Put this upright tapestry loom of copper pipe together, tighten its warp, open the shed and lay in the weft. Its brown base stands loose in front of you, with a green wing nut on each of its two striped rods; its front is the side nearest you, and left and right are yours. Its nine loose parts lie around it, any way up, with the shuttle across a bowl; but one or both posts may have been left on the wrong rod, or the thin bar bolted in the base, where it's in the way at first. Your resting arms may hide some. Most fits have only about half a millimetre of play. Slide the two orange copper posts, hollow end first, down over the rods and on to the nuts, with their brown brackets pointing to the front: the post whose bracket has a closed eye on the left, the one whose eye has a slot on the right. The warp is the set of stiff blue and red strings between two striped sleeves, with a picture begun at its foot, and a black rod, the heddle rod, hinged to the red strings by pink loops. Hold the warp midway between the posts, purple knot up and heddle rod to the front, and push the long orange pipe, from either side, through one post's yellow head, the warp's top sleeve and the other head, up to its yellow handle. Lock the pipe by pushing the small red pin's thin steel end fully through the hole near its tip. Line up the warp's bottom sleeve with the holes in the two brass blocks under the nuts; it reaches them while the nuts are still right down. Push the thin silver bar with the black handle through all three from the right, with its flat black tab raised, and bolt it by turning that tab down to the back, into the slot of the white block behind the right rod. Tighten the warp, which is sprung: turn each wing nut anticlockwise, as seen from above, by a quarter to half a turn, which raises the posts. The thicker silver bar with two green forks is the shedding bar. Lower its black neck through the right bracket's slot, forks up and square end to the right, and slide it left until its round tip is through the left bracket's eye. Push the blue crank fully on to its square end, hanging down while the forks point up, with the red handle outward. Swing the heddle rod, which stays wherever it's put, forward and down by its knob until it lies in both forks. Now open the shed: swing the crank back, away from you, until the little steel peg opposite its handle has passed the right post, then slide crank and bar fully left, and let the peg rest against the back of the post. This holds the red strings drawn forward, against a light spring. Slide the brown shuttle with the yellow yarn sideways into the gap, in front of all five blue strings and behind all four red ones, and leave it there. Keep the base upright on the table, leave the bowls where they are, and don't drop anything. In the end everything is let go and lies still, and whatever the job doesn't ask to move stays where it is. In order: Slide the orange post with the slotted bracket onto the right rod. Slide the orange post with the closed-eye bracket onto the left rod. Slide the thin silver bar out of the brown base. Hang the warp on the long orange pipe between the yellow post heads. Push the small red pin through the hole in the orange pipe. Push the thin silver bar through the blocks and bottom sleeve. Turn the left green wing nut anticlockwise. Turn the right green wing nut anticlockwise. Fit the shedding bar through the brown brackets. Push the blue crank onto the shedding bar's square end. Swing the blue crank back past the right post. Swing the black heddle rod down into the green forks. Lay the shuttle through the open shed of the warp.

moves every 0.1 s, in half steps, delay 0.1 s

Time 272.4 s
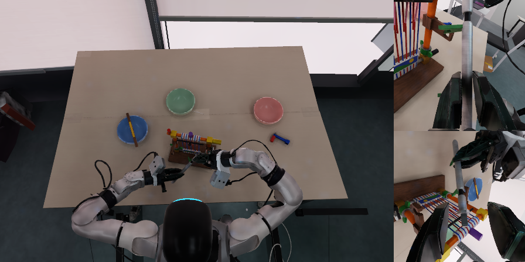C567 R501711307427567512433426505041e569699280 L487733307595523522529466411011e418701263

R514458527483534529500
R516464532483534529500
R517472541485534528500
R516478548486534530500
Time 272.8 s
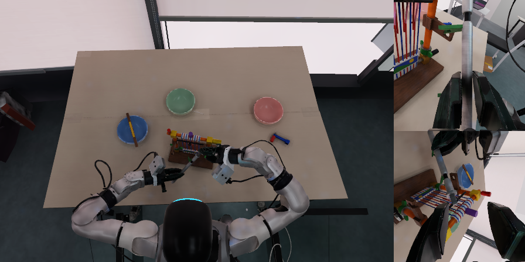C567 R503704312421557522448418524041e572697276 L487733307595523522529466411011e418701263

R520486557486534530500
R522490561487534531500
R528494562489534531500
R529498561489534531500
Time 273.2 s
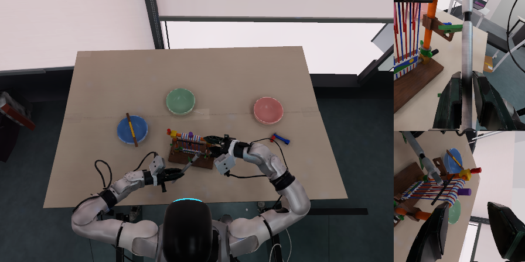C567 R506702322418545534469414540041e573699274 L487733307595523522529466411011e418701263

R534500561489534531500
R536502560489534531500
R541506558488534529500
R542508555488534529500
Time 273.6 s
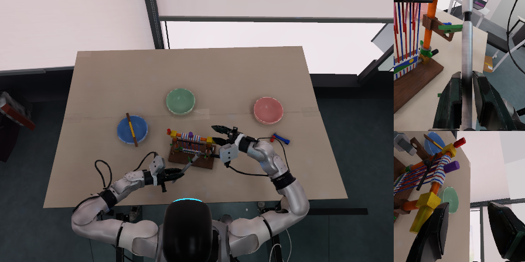C567 R511702331419535547490413549041e573701274 L487733307595523522529466411011e418701263

R543514552488534529500e501528497 L505502504513500507490
R544518550488536529500e498530496 L508504512527500513490
R546520546487536527500 L514506513540502517490
R549520542489536526500 L514502513545502517490
